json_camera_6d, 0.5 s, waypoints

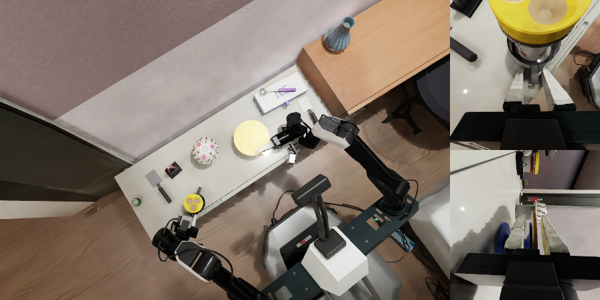R 144 5 1369, -88 48 -7, 0 -15 -99, 29. L -144 276 1372, 21 -58 79, 95 30 -3, 31. Camera 1418, 0 -15 -99
{"right": {"position": [0.144, 0.005, 1.369], "rotation": [0.483, 0.866, -0.129, -0.003, -0.146, -0.989], "gripper": 0.029}, "left": {"position": [-0.144, 0.276, 1.372], "rotation": [0.221, -0.759, -0.612, 0.952, 0.304, -0.033], "gripper": 0.031}}

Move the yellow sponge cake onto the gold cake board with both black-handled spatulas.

{"right": {"position": [0.188, 0.020, 1.339], "rotation": [0.366, 0.876, -0.315, -0.115, -0.293, -0.949], "gripper": 0.030}, "left": {"position": [-0.158, 0.290, 1.295], "rotation": [0.110, -0.847, -0.520, 0.987, 0.155, -0.044], "gripper": 0.032}}
